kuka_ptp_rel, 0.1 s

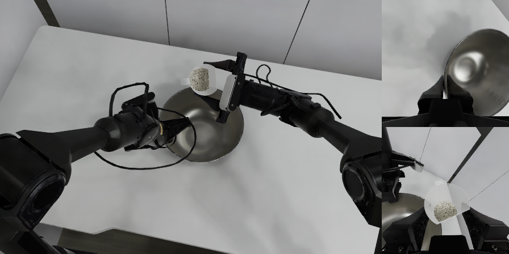R joints 25 125 -80 -67 -48 10, 442 64 190, 34 91 -23, 83 -18 53, 67. L joints -29 102 -50 10 22 -64, 329 147 80, 31 -10 -95, 43 -87 23, 5. Camera 4 31 853, 42 6 -90, 15 -99 0

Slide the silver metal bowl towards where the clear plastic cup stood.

R: PTP_REL {A1 0.20, A2 0.39, A3 -0.52, A4 0.14, A5 0.00, A6 -0.22}
R: GRIP(26.5)
L: GRIP(0.6)
